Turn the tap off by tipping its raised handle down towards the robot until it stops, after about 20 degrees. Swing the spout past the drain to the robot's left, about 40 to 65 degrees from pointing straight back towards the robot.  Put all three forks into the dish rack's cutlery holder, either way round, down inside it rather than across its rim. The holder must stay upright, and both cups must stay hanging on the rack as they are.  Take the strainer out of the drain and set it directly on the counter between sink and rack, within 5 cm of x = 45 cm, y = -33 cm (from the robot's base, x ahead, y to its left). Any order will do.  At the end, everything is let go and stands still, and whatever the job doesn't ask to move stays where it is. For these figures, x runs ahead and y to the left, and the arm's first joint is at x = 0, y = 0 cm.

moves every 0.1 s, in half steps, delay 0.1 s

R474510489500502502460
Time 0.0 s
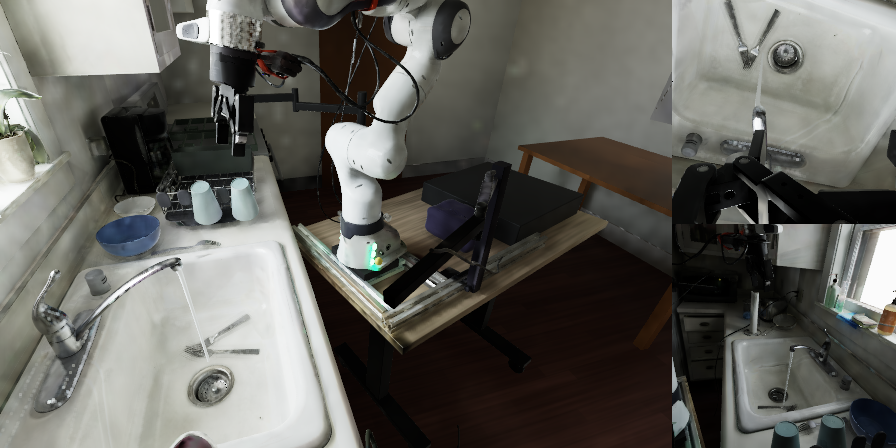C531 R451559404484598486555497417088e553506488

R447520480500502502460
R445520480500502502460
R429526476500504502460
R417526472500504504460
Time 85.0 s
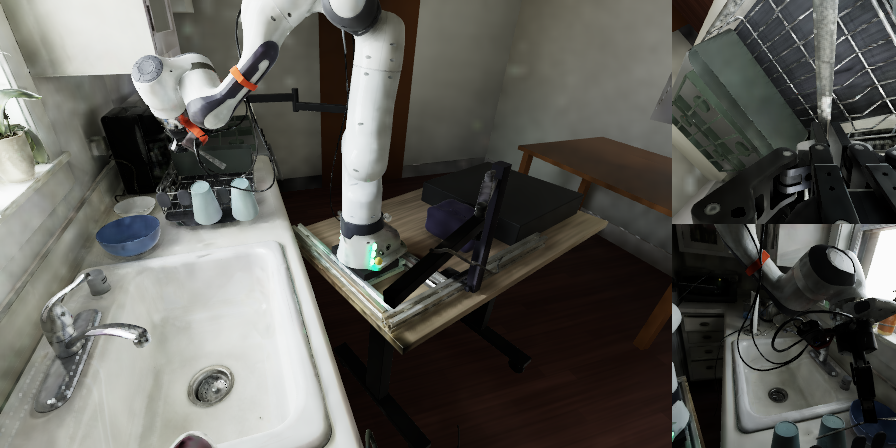C531 R390590514489570571453559434010e507495466

R470502567512502516491
R470504569512502516491
R468504571512502516491
R466504583513502518491
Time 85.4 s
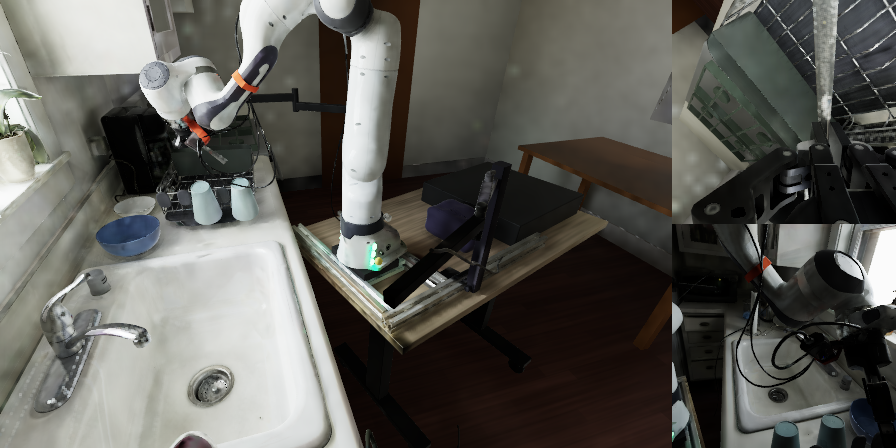C531 R389589526488564576447560440010e504496468

R470506567510500516491
R470508569510500516491
R468508571512502516491
R466508581513502518491
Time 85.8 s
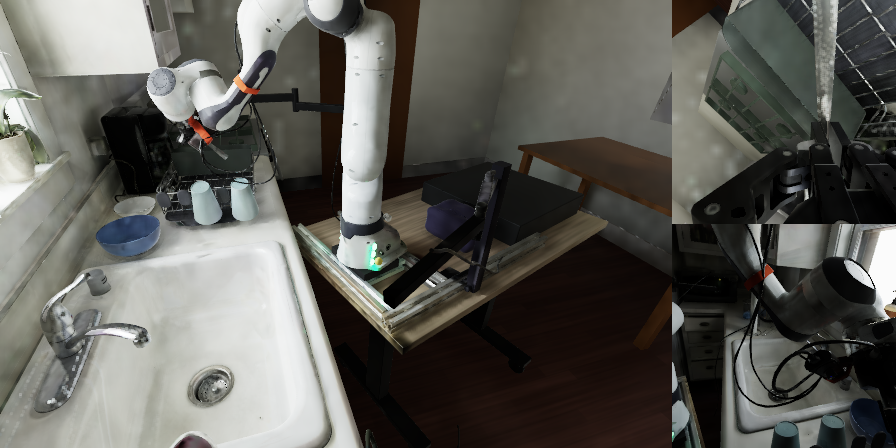C531 R387589538487558580442561446010e500497470

R468508565510500514491
R468510567510500514491
R466508571510500516491
R464508581513500518491
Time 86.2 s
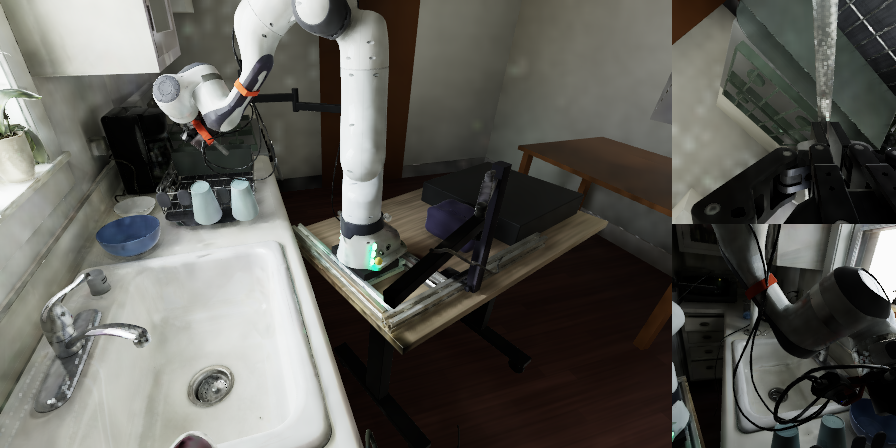C531 R385589550488552584437562452010e495498472

R468508565510500514491
R468510569510500514491
R466510571510500516491
R462510581512500516491
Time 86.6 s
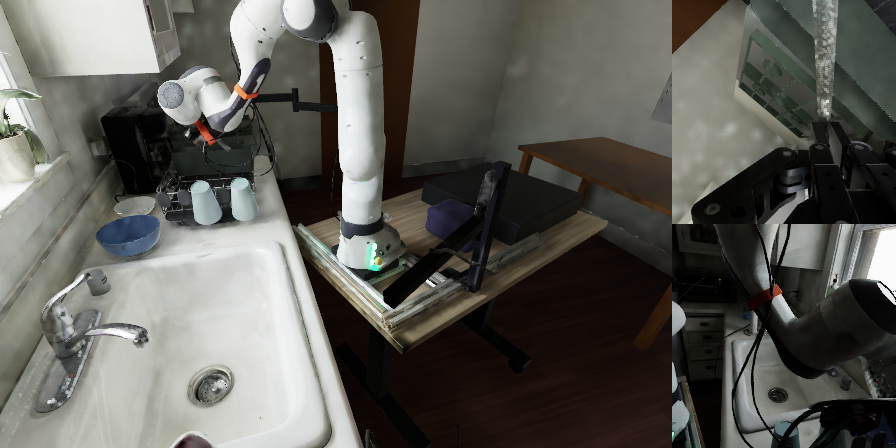C531 R384589562488546588432561459010e490500474

R466512565510498514491
R466512569510498514491
R464512573510498514491
R464510583512498516491
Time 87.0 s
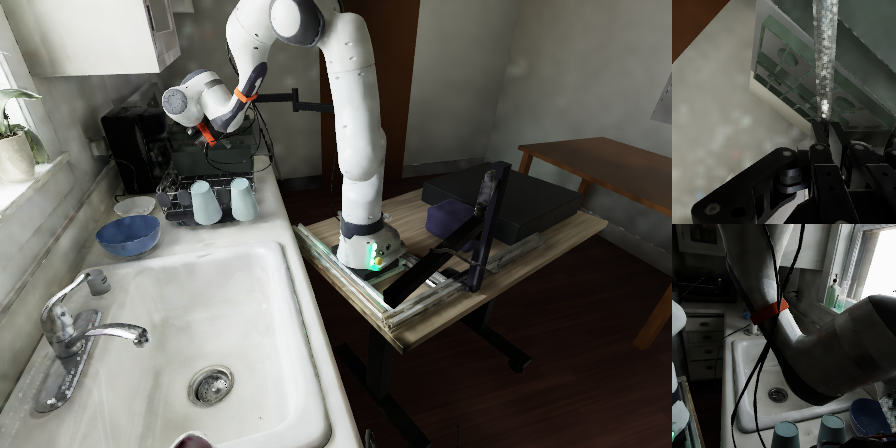C531 R382589573489540591428560465010e484503477

R466510567508498514491
R462522567508498514491
R456530567508498516491
R454532563506498516491
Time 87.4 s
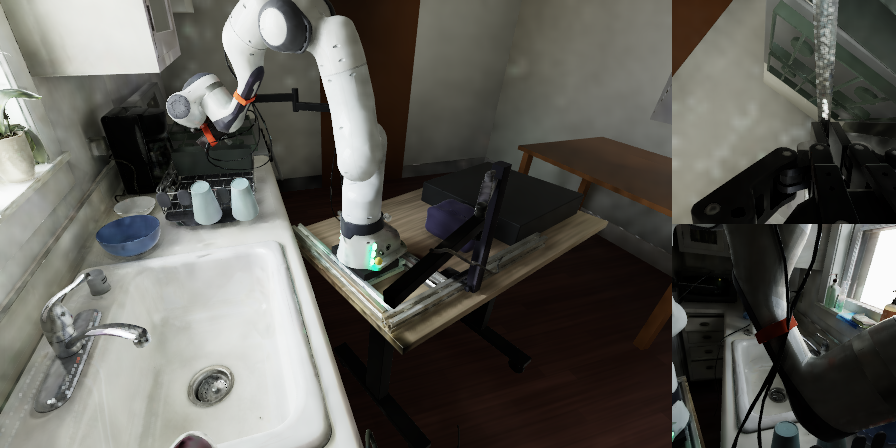C531 R381589585490534594424558471010e478507480

R447554548495498518491
R441570532481496521491
R436582516473494521491
R438584506471496521491
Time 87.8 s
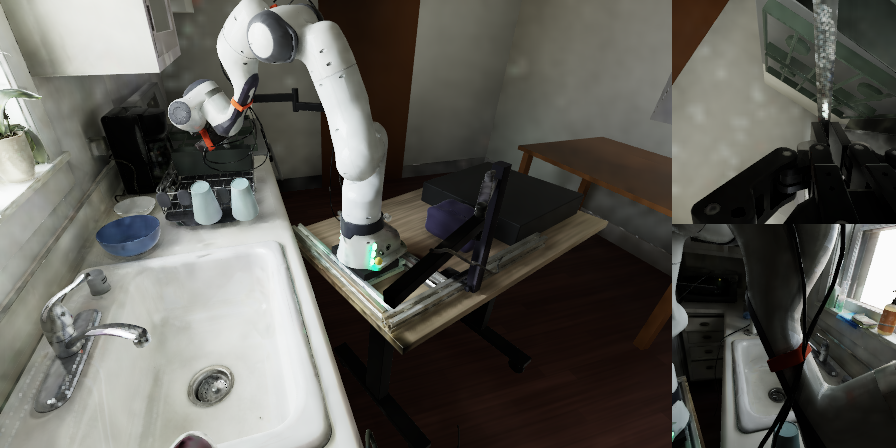C531 R376597592489538592419550470010e472512484

R450564497476496517491
R452560493478496515491
R456556489480496515491
R458552489480496513491
